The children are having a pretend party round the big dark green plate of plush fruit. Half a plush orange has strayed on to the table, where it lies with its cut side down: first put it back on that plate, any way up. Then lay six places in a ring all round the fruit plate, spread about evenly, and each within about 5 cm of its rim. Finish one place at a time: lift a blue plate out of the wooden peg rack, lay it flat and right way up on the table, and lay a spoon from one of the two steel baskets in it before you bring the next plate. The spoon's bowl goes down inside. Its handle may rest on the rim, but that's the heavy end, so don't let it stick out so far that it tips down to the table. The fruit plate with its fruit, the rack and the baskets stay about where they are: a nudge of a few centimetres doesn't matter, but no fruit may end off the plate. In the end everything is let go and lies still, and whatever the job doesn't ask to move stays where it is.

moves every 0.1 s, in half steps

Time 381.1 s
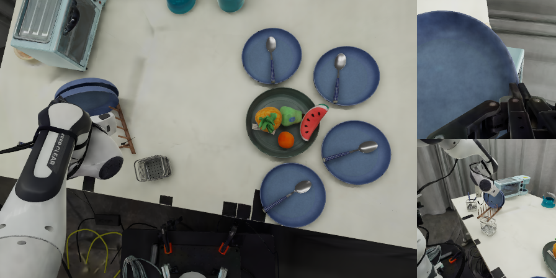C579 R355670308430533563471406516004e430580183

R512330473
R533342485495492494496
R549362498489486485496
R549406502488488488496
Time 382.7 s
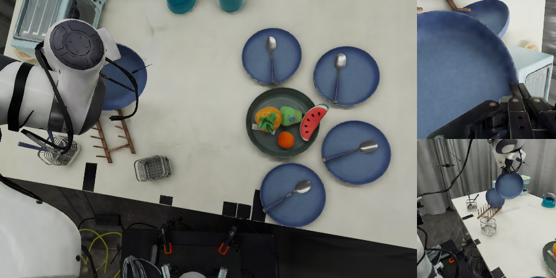C579 R388642317439575525427435519004e440578183

R570538510478482470496
R563534505479486472496
R572538500479486472496
R576544494478486470496
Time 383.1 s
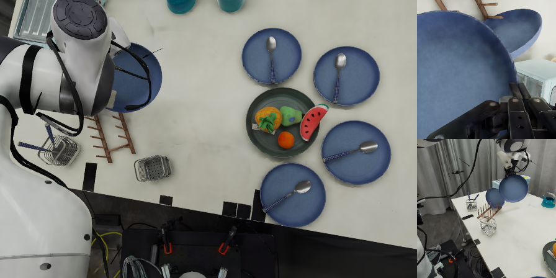C579 R396649317447584513418446516004e440581189

R578548489478486470496
R581554486480486470496
R582558483480484470496
R583562480481482467496
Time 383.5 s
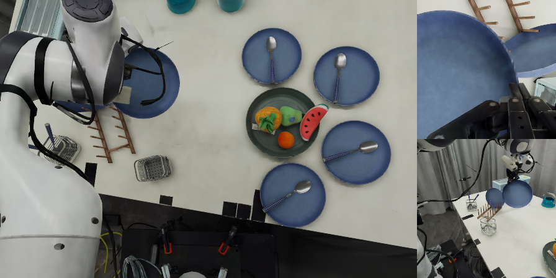C579 R406658314458591502410458514004e441584193

R566542486484486474496
R567542488484486474496
R572546485483484472496
R580552484482482471496
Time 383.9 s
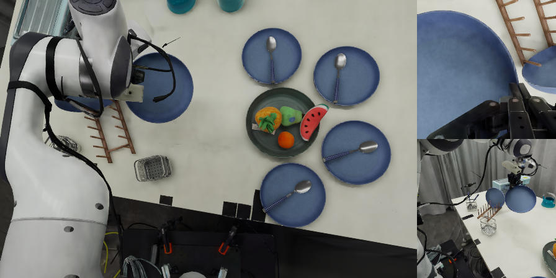C579 R413667311468594493405469509004e440588197

R585558484481480467496
R586562486480480465496
R578556489481482467496
R577556492480480465496
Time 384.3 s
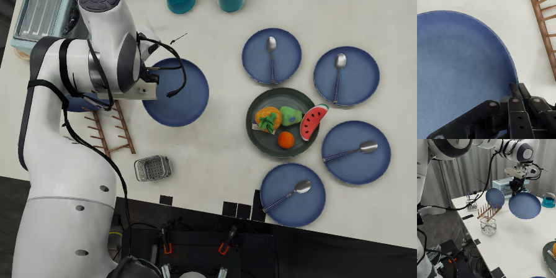C579 R423678308482597483402482501004e440592202

R580558493479478463496
R572548494481482467496
R572552499482480464496
R574554500480478461496
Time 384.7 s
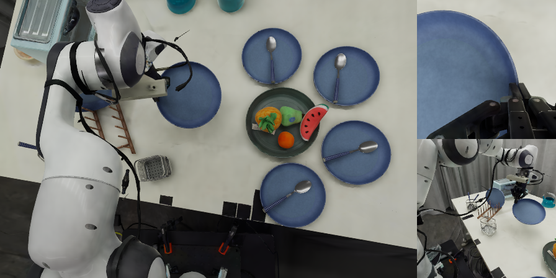C579 R431688307497596473400495492004e438599207

R564540502482482464496
R564544506481480462496
R568548509479478459496
R560532511484482463496
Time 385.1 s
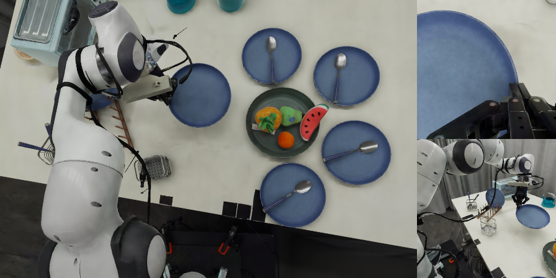C579 R437698306514593466402507481004e436607213

R558542511484484465496
R558548511484484465496
R557542510485486467496
R552552509487488471496
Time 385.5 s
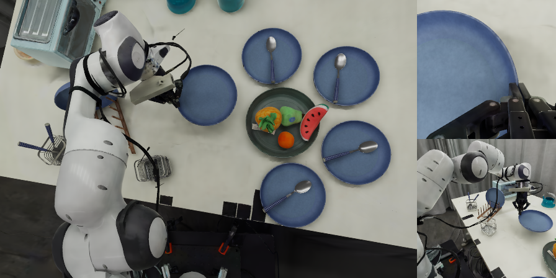C579 R442708306526588461405516472004e433617218

R548556509491490475496
R541540508493494479496
R538534507497496484496
R534526511500498485496
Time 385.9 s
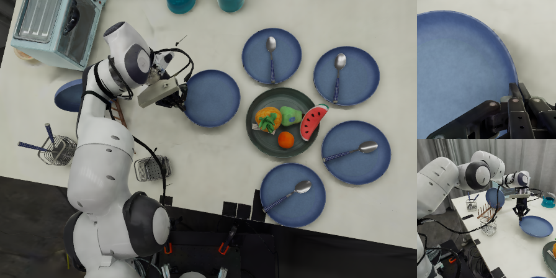C579 R444719305531585458407519469004e432624220

R532522512502498486496
R532514512503498488496
R531512510503498488496
R530506508501500488496
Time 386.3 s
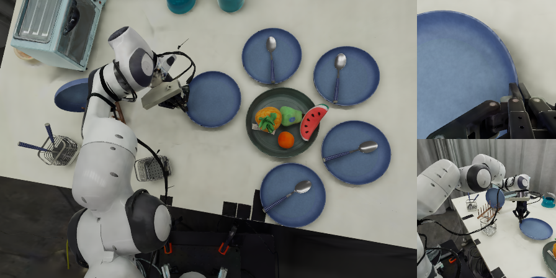C579 R445724306532585459407520468004e432627221

R531504506501500488496
R531504506501500488496
R529504507501500488496
R529508507501500488496
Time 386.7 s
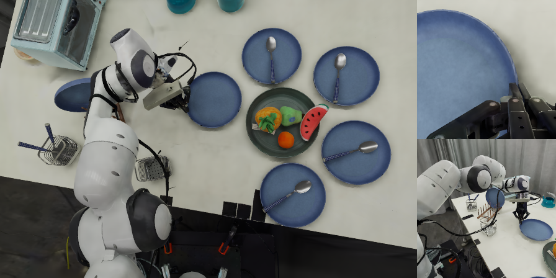C579 R445726306533585459408520468004e432628221

R529508507501500488496
R527504507501502488496
R527500506502502490496
R527500506502502490496
R527500506502502490496
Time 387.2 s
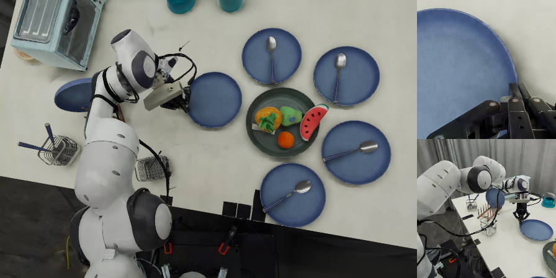C579 R446727306533585459408520467004e432628221

R527500506502502490496
R524500505502502490496
R517500503500502491496
R511500504501502493496
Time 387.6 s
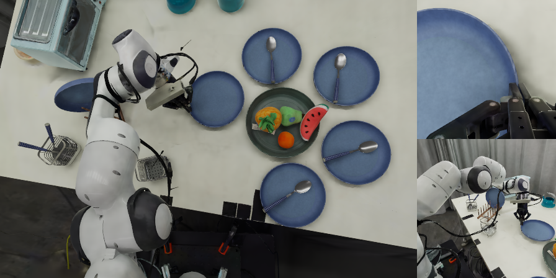C579 R448727306535585460408522467004e432629222

R510500502499502494496
R507500501
R504498500
hold
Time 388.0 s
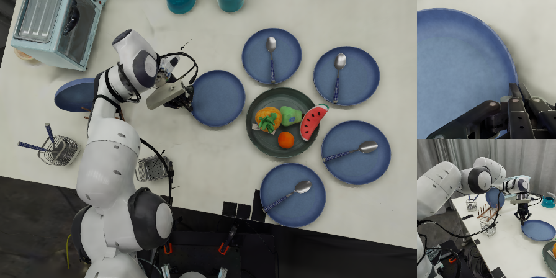C579 R449727307536584460408524468004e432629222

hold
hold
hold
hold
